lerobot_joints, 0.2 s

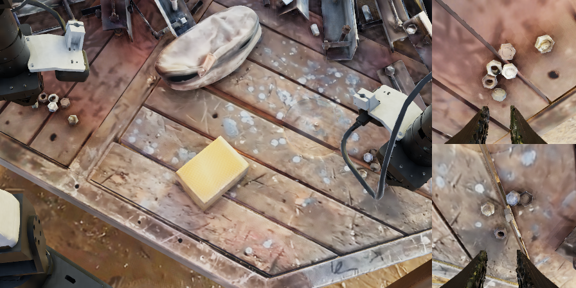R joints 16 118 88 -60 0 -55, 367 -120 52, -1 0 -100, 95 -33 -1, 29. L joints 38 91 51 -50 0 82, 195 383 38, -1 0 -100, -70 -71 1, 21. Camera 1 3 696, 38 16 -91, 51 -86 7
{"right_j1.pos": 16.2, "right_j2.pos": 117.7, "right_j3.pos": 88.0, "right_j4.pos": -60.4, "right_j5.pos": -0.1, "right_j6.pos": -54.9, "right_grip.pos": 31, "left_j1.pos": 37.7, "left_j2.pos": 91.3, "left_j3.pos": 50.7, "left_j4.pos": -49.7, "left_j5.pos": -0.5, "left_j6.pos": 81.6, "left_grip.pos": 23}

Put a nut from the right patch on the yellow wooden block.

{"right_j1.pos": 16.5, "right_j2.pos": 118.0, "right_j3.pos": 87.0, "right_j4.pos": -59.4, "right_j5.pos": 0.3, "right_j6.pos": -61.4, "right_grip.pos": 31, "left_j1.pos": 37.7, "left_j2.pos": 91.9, "left_j3.pos": 50.0, "left_j4.pos": -48.4, "left_j5.pos": -0.5, "left_j6.pos": 79.7, "left_grip.pos": 22}
